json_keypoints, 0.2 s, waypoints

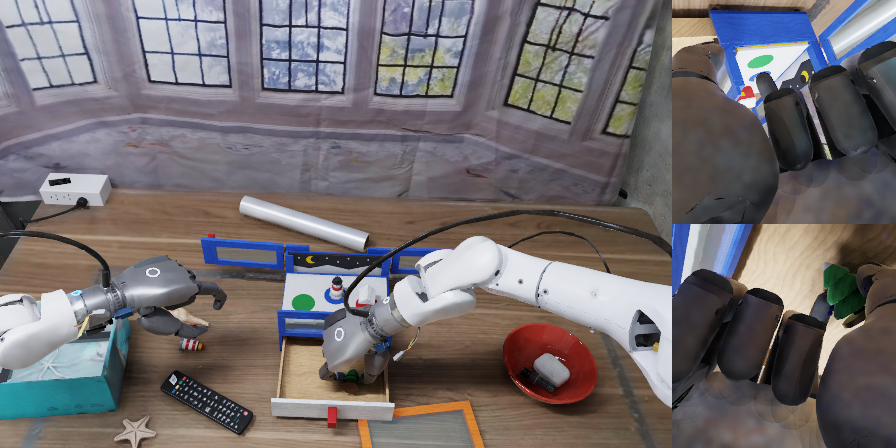R 493 -23 44, 20 -17 -97, -23 -97 12, 23, tips -46 -145 235, -44 -178 235, -17 -140 136, 2 -141 135, 18 -144 125. L 537 220 150, 23 -34 -91, 81 -44 37, 32, tips -61 144 228, -59 185 227, -28 144 137, -6 148 132, 11 151 128. Camera -40 31 918, 72 -2 -69, 0 -100 3
{"right": {"points": [469.9, -3.4, 159.7, 498.2, -2.7, 41.2, 488.5, -44.0, 46.3], "thumb": [-46.3, -144.9, 235.0], "index": [-44.0, -178.0, 234.7], "middle": [-16.7, -140.1, 135.6], "ring": [2.2, -140.6, 134.7], "little": [18.1, -144.3, 124.7]}, "left": {"points": [509.5, 261.2, 259.8, 558.3, 208.6, 160.2, 516.2, 231.5, 140.8], "thumb": [-60.6, 143.7, 227.7], "index": [-59.1, 184.5, 227.3], "middle": [-27.6, 143.9, 136.6], "ring": [-6.2, 147.7, 132.5], "little": [11.4, 151.5, 127.8]}}

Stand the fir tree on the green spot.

{"right": {"points": [468.8, 5.9, 161.2, 497.4, 4.7, 43.5, 484.7, -26.6, 45.5], "thumb": [-46.3, -144.7, 235.0]}, "left": {"points": [509.4, 261.2, 259.7, 558.8, 208.3, 160.4, 515.7, 231.8, 140.6], "thumb": [-60.8, 143.9, 227.6], "index": [-59.0, 184.2, 227.3], "middle": [-27.6, 143.8, 136.7], "little": [11.3, 151.6, 127.7]}}
